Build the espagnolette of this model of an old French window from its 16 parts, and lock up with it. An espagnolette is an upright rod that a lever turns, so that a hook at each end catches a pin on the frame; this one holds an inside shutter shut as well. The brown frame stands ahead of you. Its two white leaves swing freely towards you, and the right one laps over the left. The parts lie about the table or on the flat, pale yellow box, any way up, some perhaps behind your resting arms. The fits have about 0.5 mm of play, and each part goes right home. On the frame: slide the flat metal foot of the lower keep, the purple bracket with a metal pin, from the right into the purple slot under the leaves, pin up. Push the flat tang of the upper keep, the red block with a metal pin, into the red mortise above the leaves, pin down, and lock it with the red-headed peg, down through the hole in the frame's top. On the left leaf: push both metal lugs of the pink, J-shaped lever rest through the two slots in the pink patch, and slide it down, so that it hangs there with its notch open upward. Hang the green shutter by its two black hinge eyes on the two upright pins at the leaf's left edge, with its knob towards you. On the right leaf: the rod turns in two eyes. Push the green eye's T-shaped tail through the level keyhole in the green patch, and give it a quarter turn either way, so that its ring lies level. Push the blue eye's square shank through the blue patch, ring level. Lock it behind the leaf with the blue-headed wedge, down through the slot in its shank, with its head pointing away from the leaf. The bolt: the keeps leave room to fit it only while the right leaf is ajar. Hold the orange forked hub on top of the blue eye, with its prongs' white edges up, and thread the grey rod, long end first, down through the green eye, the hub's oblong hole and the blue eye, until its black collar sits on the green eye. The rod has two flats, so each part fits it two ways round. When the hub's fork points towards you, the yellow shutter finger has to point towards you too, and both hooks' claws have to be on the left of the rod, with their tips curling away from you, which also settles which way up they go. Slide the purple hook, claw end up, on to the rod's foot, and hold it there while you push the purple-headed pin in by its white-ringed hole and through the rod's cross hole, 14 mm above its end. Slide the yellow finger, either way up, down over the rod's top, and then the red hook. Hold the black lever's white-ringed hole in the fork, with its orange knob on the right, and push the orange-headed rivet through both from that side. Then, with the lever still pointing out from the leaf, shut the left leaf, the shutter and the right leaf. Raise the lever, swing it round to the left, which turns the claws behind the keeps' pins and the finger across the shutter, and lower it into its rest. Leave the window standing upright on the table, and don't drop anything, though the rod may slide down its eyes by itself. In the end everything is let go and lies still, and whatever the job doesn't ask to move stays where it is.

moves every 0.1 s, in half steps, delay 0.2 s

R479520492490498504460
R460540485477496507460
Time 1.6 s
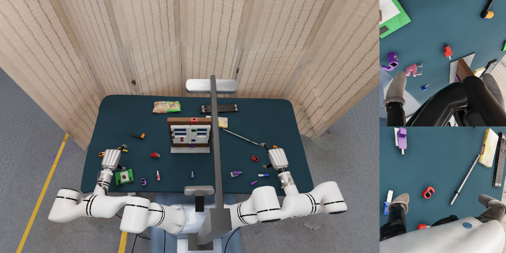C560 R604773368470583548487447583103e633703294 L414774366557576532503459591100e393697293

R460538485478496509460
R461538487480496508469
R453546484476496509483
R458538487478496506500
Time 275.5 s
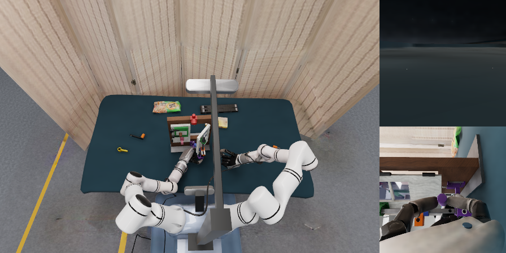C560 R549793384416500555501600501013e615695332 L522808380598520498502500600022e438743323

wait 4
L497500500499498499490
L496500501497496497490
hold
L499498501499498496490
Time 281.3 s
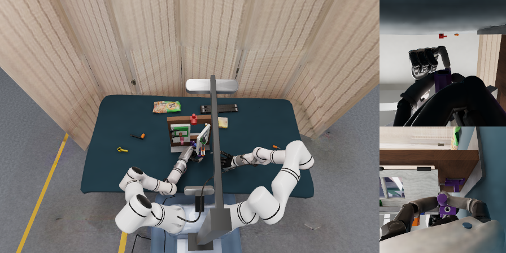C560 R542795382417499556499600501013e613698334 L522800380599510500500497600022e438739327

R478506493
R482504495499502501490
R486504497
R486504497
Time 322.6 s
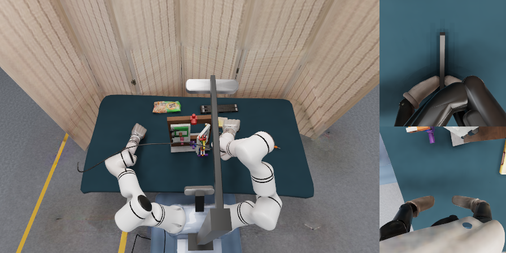C560 R554751388509599491518508598027e552645322 L418815419493600499535503594005e430717339

R557542515495506486500
R559540517496506487500
R560542516496504487500e508538541
R559540514495504486500e512540540
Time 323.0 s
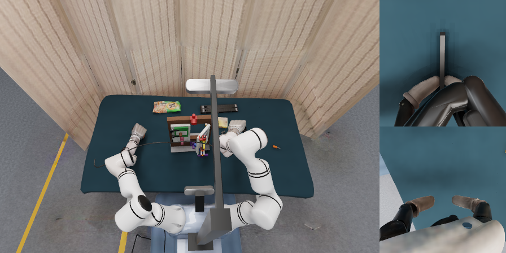C560 R566759391518598487523509597027e551651329 L418815419493600499535503594005e430717339

R559540514496504487500
R556542514498504489500
R560540513496504487500
R559540514496504487500
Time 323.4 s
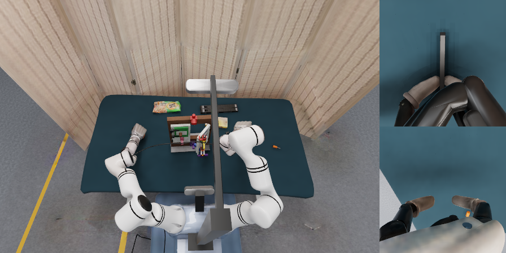C560 R578767394526595483526510596027e552660337 L418815419493600499535503594005e430717339

R562540514496504487500
R560542510496504487500
R560540510498504489500
R560540510498502489500
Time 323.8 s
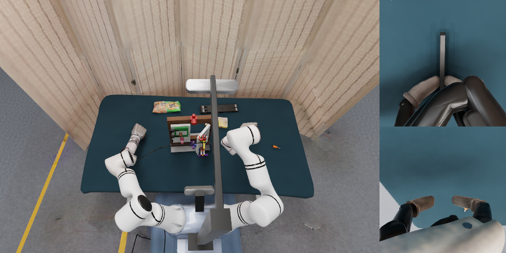C560 R590775397533592480530510595027e553669343 L418815419493600499535503594005e430717339

R562540511499502487500
R560542510499502487500
R562540509498502489500e527558518
R562538509498502489500e532556514
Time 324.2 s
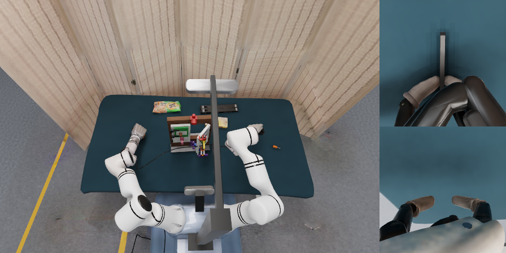C560 R602784399541589478533508594027e556680347 L418815419493600499535503594005e430717339

R561540507501502489500
R559542506501502489500
R562540506499502487500
R562538506499500487500
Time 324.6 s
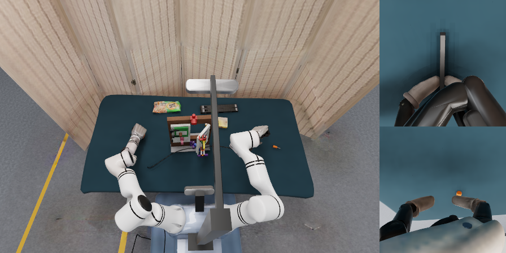C560 R614792400547585477535506594027e561692350 L418815419493600499535503594005e430717339

R561540501501500489500
R557536500499500490500
R537522502499500493500
R530518500
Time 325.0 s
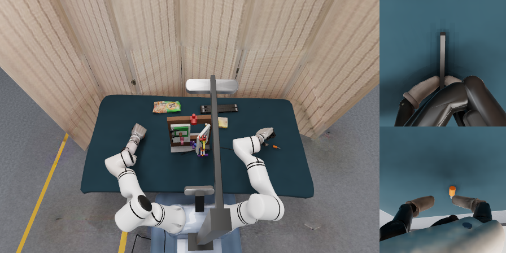C560 R627800401555580477536503593027e566705350 L418815419493600499535503594005e430717339

R528518501502500496500
R531518499500500494500
R523514501e522524494
R520510501500498497500
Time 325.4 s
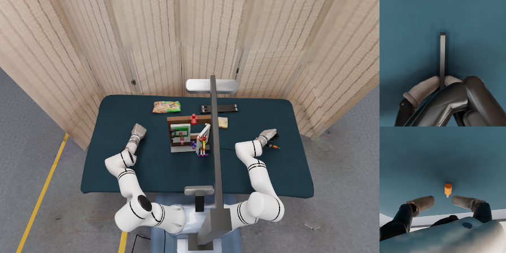C560 R633803402557579477536502593027e570710349 L418815419493600499535503594005e430717339

R515508502
R513508502502500496500
R511508501
R510508499
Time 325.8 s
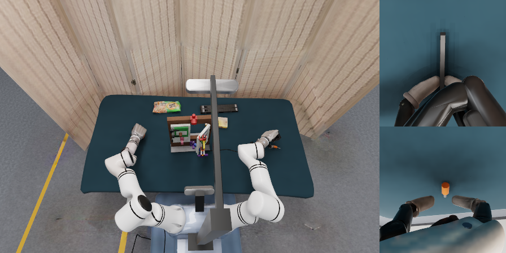C560 R636805402559578477535501594027e573714348 L418815419493600499535503594005e430717339

R514506501
R510504502500498497500
R503502500
hold
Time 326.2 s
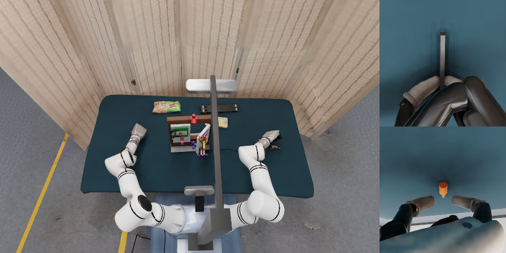C560 R639807402559577477536500593027e574717347 L418815419493600499535503594005e430717339

hold
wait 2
R507514502 L501496499
R514528501 L500492500
R513526494 L501492501
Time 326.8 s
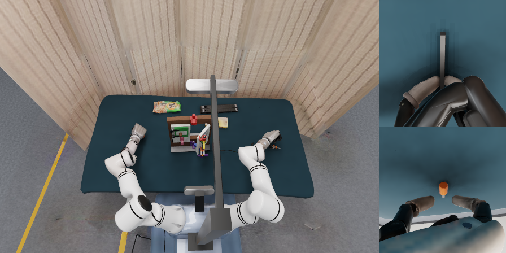C560 R639807402560577478535500594027e574718347 L418815418493600499535503594005e430717339

R510518493 L504482504
R510512496 L505474506
R507512493 L505474512
R504510496499500501494 L508472515
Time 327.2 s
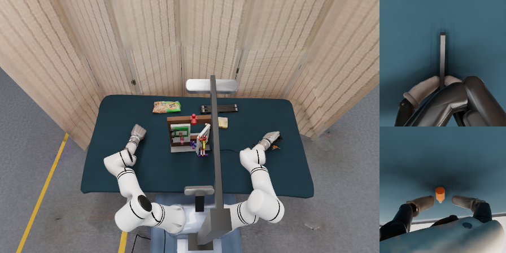C560 R642811402561577478535499594027e576723344 L418814416492600497535506594005e430714340

R503506500500500500494 L511476509
R501506499 L512474510
R500506497 L511474512
R503504497 L511474512
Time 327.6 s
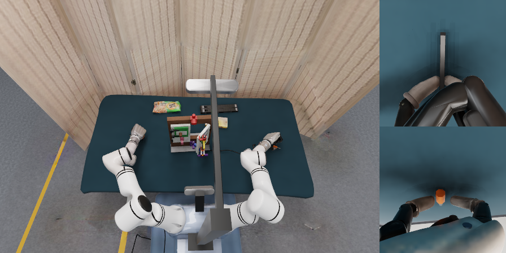C560 R642812401560577478534500594024e577724343 L418812416492600497535505594005e429711340

R503504497 L508476512
R502506496499500501495 L506482513
R500506497499500501495 L505484514
R501504499500500500481 L505486514
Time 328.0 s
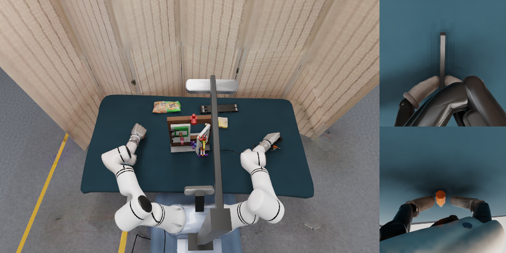C560 R642813401560577478535500594022e577725343 L419810415492600497535505594005e429709341

R501502499500500500483 L505486514
R500502497500500500490 L505488514
R500502497500500500490 L505488514
R501502499500500500490 L506488513
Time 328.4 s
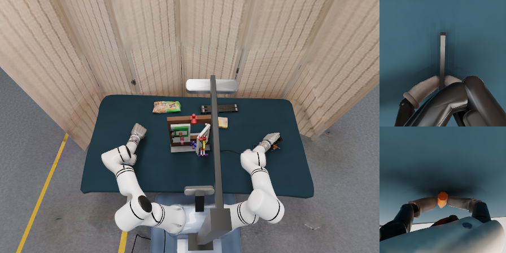C560 R642813401561577478534500594013e577726343 L419809416492600497535505594005e429708341

L507488510
L505488512
L505486514
L505488514
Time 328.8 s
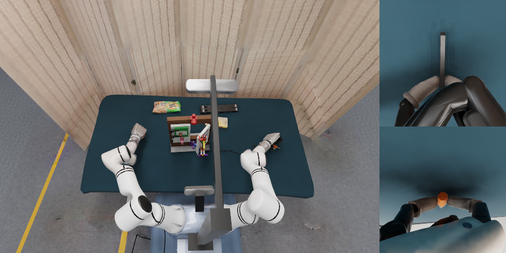C560 R642813401561576478534500594013e577726343 L419809415492600497535505594005e429708341

L505488514
L505488512
L505488512
L505488512
L505488514
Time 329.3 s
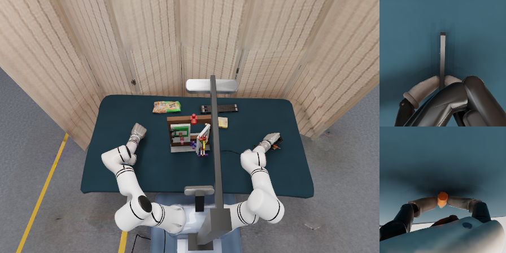C560 R642813401561576478534500594013e577726343 L419809415492600497535505594005e429708341

L505488514
L505488512
L505490512
L505488512
L505488512
L505488512
L505488514
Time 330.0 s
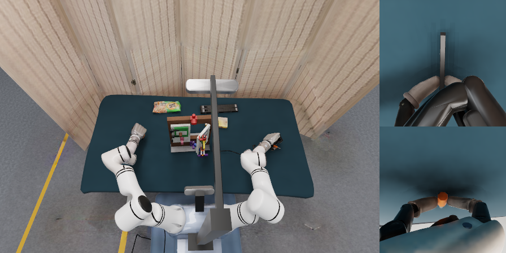C560 R642813401561576478534500594013e577726343 L419809416492600497535505594005e429708341

L505488514
L504490510
L504492507
L504492507
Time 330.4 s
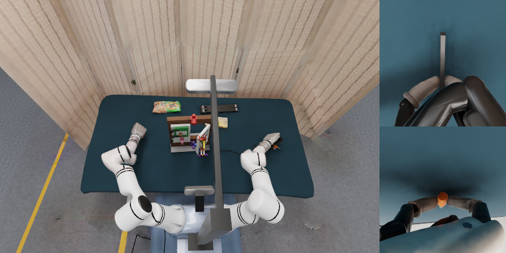C560 R642813401561576478534500594013e577725343 L419809416492600498535505594005e429708341

L502492509
L502492509
L502492509
L504494507
L504494507
R494482500501504504490 L527488491503510500500
R492462500501506507490 L552482474504520502500
R490446509502504509490 L562478470504524499500
R485456516505508512490 L561474472504524499500
R480476513506512516490 L558474469504524502500
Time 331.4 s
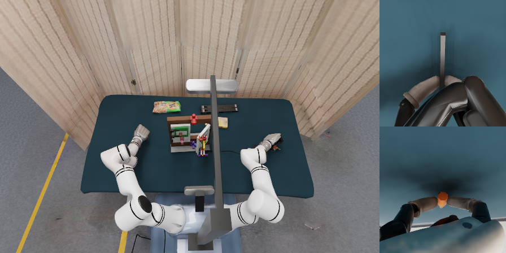C560 R641809399555580476538502593013e576718346 L428807411492600499545504589005e429705342

R474488510508514520490 L558476469506524500500
R477488510506512522490 L558476469506522500500
R477486510506512522490 L560474467506522500500
R477486507506514519490 L561474469504522499500
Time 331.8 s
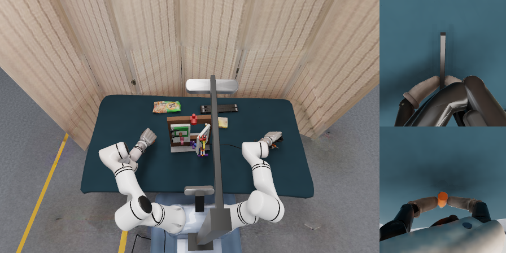C560 R637807400543586474544505589013e577710349 L437804404491600502557503582005e429701342

R476486509506514519490 L557474467503522500500
R474486507506512522490 L558474466504522502500
R477484507506512522490 L558474466506520500500
R477486507506512522490 L558476466504520499500
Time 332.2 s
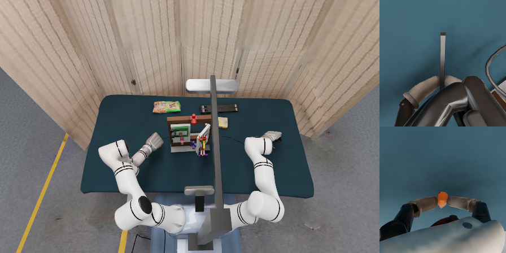C560 R632806400527592473552510585013e578703350 L449800396491599505569503572005e430698343

R474486507506512522490 L558474466504520499500
R476486506506512522490 L558474466506520500500
R476484506508512520490e527468494 L560474467506520500500
R477484505506512522490e530468492 L561474469504522499500
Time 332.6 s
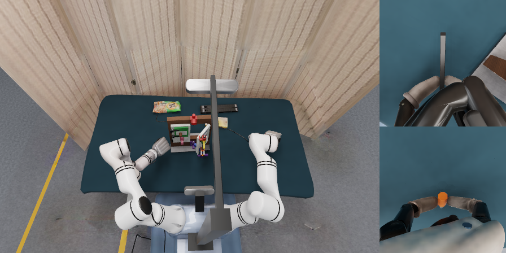C560 R627805400509596474557516581013e582697350 L460796387491599509579502561005e432696344

R480486502506512522490 L559472470503520500500
R479484503506512522490 L559470473503520500500
R477486502506510522490 L563470475504520499500
R480486502506512522490 L563470475506520500500
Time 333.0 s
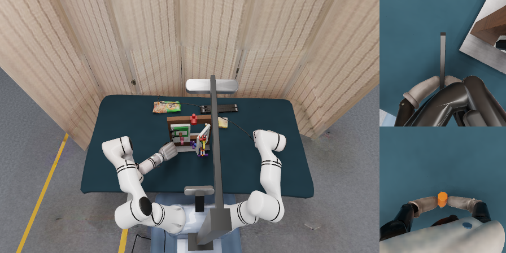C560 R621803400491597478560523576013e587691348 L472792380491599511587502549005e435693345

R480486499505510520490 L565470473503520500500
R477484502506510522490 L568470473503520497500
R479484500506510522490 L565470476504520499500
R479484500506512522490 L565470473503520500500
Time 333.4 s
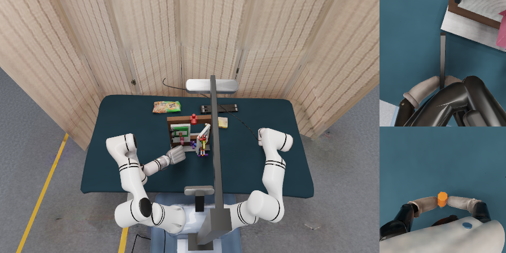C560 R615801400472594483561532573013e592686346 L486786373493599515594502535005e440689346

R479484500506512522490 L565470471503520500500
R479484500507512523490 L562470473504520499500
R480486499506510522490 L562470473504520499500
R480486499506508522490 L565468473504520499500
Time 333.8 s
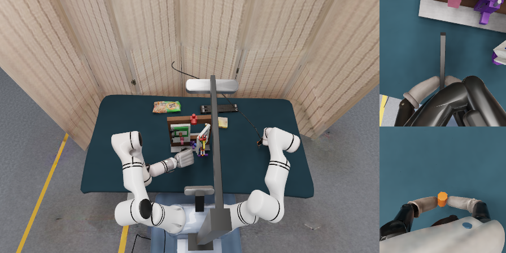C560 R610799399457590489561538569013e595683344 L496782367494598517597502523005e446686347

R477484502506510522490 L565470473504520499500
R477482499506512522490 L565470479503516500500
R476482500509512524490e537492475 L567470485500514500500
R482484498508508520490 L561472490501512499500
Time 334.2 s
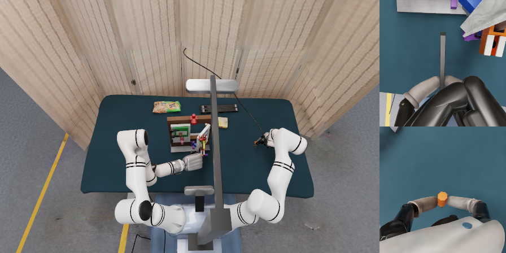C560 R604797399440580497559547566013e601680340 L510776360496598519600502508005e453681347

R480482496506510522490 L553482511497504497500
R472478499508514530490 L551490529489498497500
R468476497510514532490 L533492527
R472478496510514532490 L514492512
